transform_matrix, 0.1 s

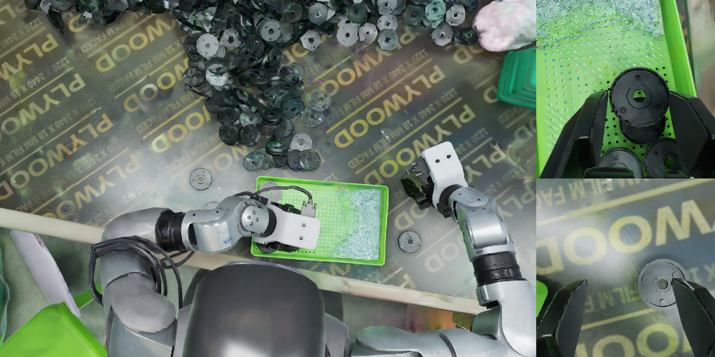R 271 -269 36, 41 23 -88, 45 -89 -2, 58. L 141 -54 57, -10 -62 -77, -99 14 2, 43. Camera 147 18 878, 10 0 -99, 11 -99 2
right matrix: 0.791 0.450 0.415 0.271 0.386 -0.893 0.233 -0.269 0.475 -0.025 -0.879 0.036; gripper: 0.058
left matrix: -0.090 -0.991 -0.104 0.141 -0.769 0.135 -0.624 -0.054 0.632 0.024 -0.774 0.057; gripper: 0.043

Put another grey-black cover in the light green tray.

right matrix: 0.786 0.439 0.434 0.278 0.383 -0.898 0.214 -0.281 0.484 -0.002 -0.875 0.036; gripper: 0.059
left matrix: -0.105 -0.989 -0.100 0.141 -0.758 0.145 -0.636 -0.063 0.644 0.009 -0.765 0.060; gripper: 0.028
